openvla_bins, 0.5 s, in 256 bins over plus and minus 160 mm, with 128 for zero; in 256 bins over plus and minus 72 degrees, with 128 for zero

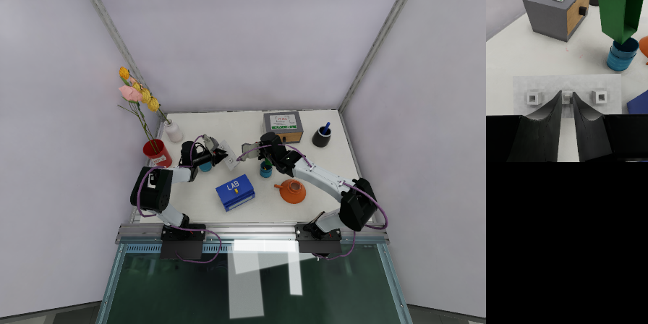R 118 -95 909, -26 -43 87, 5 89 45, 3. L -89 -43 991, 85 -37 38, 52 74 -44, 16. Camera 962, -3 -50 -87

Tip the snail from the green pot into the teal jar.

128 128 128 128 128 128 0 128 128 128 128 128 128 0
